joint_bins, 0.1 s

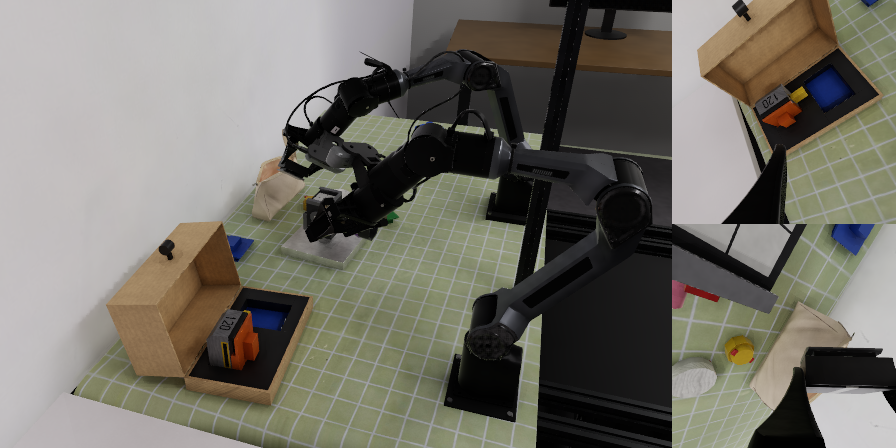R joints 35 117 -99 -30 51 -66, 467 -72 164, 59 -7 -80, 75 42 52, 60. L joints 0 55 -52 0 48 32, 259 307 253, 71 -2 -70, -36 -87 -34, 81. Camera 0 1059 745, 27 -81 -52, -95 -32 0

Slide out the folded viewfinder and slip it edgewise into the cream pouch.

125 128 127 133 128 137 48 128 128 128 128 128 128 207
